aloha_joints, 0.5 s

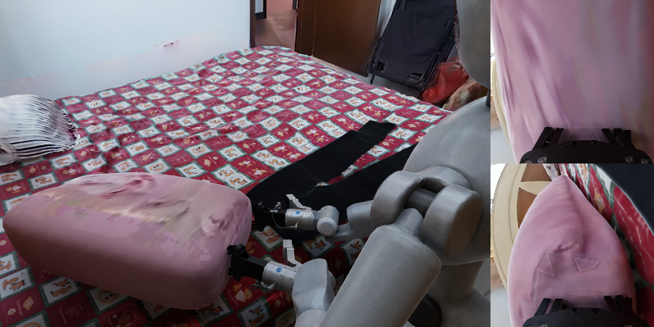R joints 22 -8 -47 -45 116 1 15, 530 165 73, 77 62 -14, -26 11 -96, 23. L joints 10 54 49 -112 35 68 24, 387 341 134, 92 36 -17, -24 16 -96, 21. Camera -188 699 880, 66 -50 -56, -60 -80 0
[0.176, 0.950, 0.847, -1.960, 0.614, 1.190, 0.420, 0.31, 0.385, -0.139, -0.820, -0.779, 2.032, 0.022, 0.265, 0.34]

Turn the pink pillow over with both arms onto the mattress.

[0.280, 0.969, 0.735, -1.973, 0.530, 1.034, 0.547, 0.00, 0.311, -0.068, -0.847, -1.025, 1.952, -0.140, 0.164, 0.00]
